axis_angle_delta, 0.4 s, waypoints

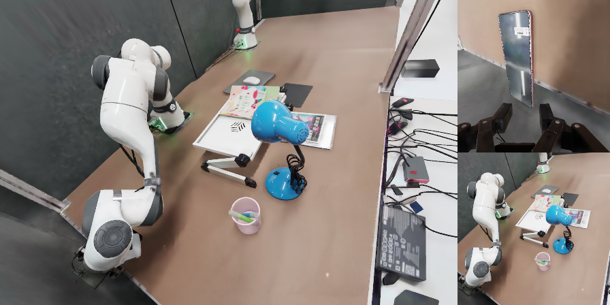R 256 -707 38, -63 -34 -70, 75 -1 -67, 42. Camera 826 -547 642, -46 51 -73, 86 47 -21

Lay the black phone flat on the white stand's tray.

position: -0.1 -0.1 0.2; rotation: -0.15 0.88 0.44 0.8; gripper: 4.2
